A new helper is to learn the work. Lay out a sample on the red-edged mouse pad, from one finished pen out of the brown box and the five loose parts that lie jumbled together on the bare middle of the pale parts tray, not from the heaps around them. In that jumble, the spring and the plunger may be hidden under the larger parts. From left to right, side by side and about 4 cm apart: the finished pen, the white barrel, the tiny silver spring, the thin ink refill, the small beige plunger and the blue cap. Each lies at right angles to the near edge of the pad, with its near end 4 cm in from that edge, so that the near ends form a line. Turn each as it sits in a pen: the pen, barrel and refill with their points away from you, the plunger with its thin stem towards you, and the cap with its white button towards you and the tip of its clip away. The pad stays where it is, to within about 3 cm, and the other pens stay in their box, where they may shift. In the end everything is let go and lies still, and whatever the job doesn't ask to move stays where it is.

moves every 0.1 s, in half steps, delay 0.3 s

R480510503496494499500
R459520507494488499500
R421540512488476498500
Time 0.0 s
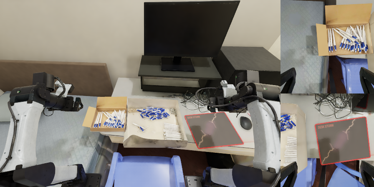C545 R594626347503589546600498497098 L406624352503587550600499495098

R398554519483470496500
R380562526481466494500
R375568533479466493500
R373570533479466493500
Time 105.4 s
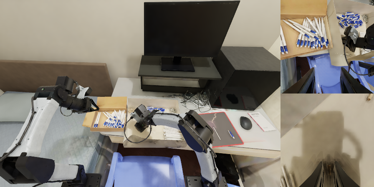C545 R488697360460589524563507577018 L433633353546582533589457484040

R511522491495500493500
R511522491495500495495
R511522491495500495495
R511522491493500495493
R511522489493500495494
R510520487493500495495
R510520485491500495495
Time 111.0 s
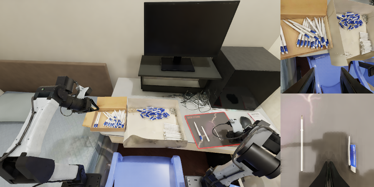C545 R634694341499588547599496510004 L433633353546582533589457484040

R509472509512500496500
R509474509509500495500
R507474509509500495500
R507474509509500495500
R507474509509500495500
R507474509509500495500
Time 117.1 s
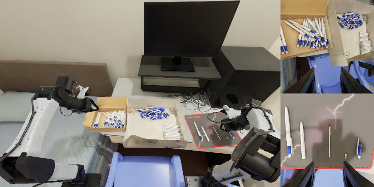C545 R622673344496596527599501511045 L433633353546582533589457484040

R497502492494502499500
R497502492494502497500
R499502492494502497500
R499502492494502497500
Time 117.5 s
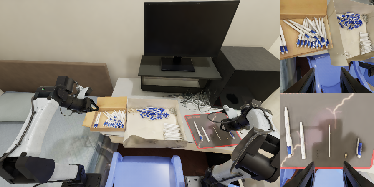C545 R622673344496596526599501511045 L433633353546582533589457484040

R499502492494502497500
R497502492494502497500
R497502492494502497500
R497502494
R499502494
R499500494
R499500494
R499500494
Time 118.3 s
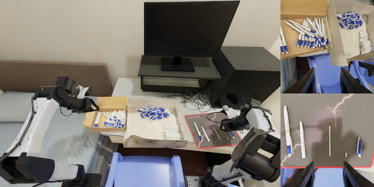C545 R622673343497597525599500510045 L433633353546582533589457484040

R499500494
R499500496
hold
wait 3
R503514508496500499495
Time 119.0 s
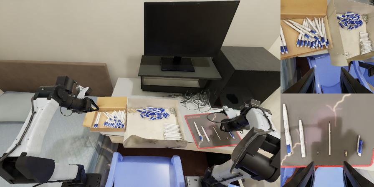C545 R622674343497597524599500510045 L433633353546582533589457484040

R506528515492500497495
R511546525487500494492
R518556530485502492492
R525558535487502490492
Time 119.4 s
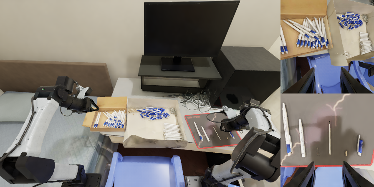C545 R621675343498598522599500510040 L433633353546582533589457484040

R529556537486504488492
R528548533490504487493
R524540529491504489500
R519524520497502490500
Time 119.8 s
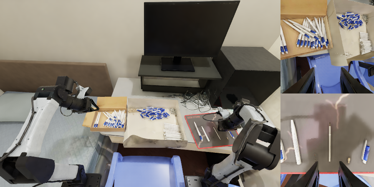C545 R622685347499599511599499511029 L433633353546582533589457484040

R516510514499502494500
R511504507
R509504505
R506506503
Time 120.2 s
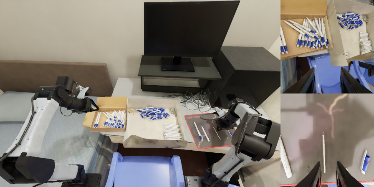C545 R624689350503600507599496510025 L433633353546582533589457484040

R506506503
R506506503
R504504503
R504504501
R504504501
R504504501
R504504501
R504504501
R504504501
R502504500
hold
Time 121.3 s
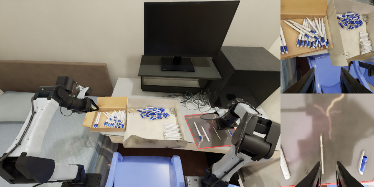C545 R625689350504600508599495510025 L433633353546582533589457484040

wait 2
R499512496496500501500
R497526494492500503500
R495534491491500505500
R493536491491500507500
R495524491493500505500
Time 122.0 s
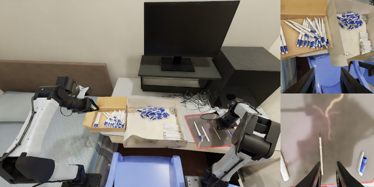C545 R625691351504600507599495510025 L433633353546582533589457484040

R493522491493500505500
R493520491493500505500
R493520491493500505500
R493520491493500505500
